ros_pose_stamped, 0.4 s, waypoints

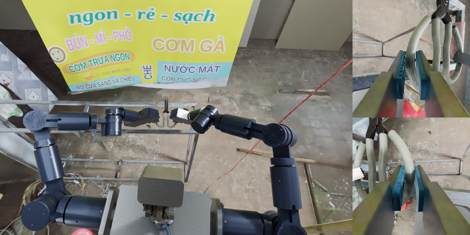R 496 -3 1059, 30 49 -82, 7 -87 -49, 11. L 486 104 1059, 38 -48 -79, 9 -83 55, 11. Camera -82 -36 2047, 52 3 -85, 9 -100 2
right_pose: {position: {x: 0.4961, y: -0.0031, z: 1.0594}, orientation: {x: -0.954, y: 0.007, z: -0.155, w: 0.256}}
right_gripper: {position: 0.0114}
left_pose: {position: {x: 0.4863, y: 0.1040, z: 1.0594}, orientation: {x: 0.941, y: 0.096, z: 0.174, w: 0.272}}
left_gripper: {position: 0.0113}

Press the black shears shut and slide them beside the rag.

right_pose: {position: {x: 0.4923, y: 0.0066, z: 1.0660}, orientation: {x: -0.954, y: 0.038, z: -0.162, w: 0.251}}
right_gripper: {position: 0.0000}
left_pose: {position: {x: 0.4836, y: 0.1030, z: 1.0678}, orientation: {x: 0.938, y: 0.125, z: 0.186, w: 0.264}}
left_gripper: {position: 0.0000}
